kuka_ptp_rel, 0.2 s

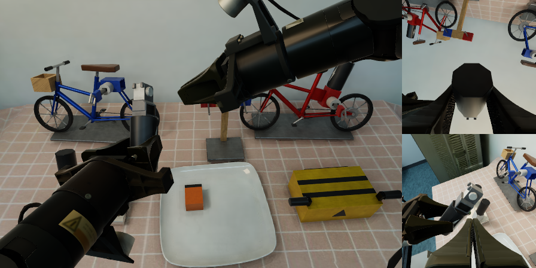R joints 29 90 -85 53 55 -55, 288 34 338, 16 85 -50, 94 -29 -19, 0. L joints -73 59 -36 83 53 64, 246 103 278, 91 -30 -29, 23 94 -24, 36. Camera 15 16 541, 70 1 -72, 0 -100 -2

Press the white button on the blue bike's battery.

R: PTP_REL {A1 0.12, A2 -0.04, A3 0.03, A4 -0.06, A5 -0.10, A6 0.10}
L: PTP_REL {A1 -0.01, A2 -0.05, A3 0.22, A4 0.30, A5 -0.04, A6 -0.27}
L: GRIP(0.0)
